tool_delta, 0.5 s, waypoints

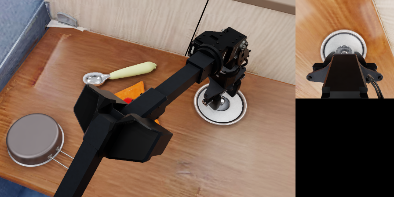R 147 590 424, 6 100 7, 78 -9 62, 40. Camera 614, 0 81 58, 100 0 0

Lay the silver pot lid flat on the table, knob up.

R500499504500500500499
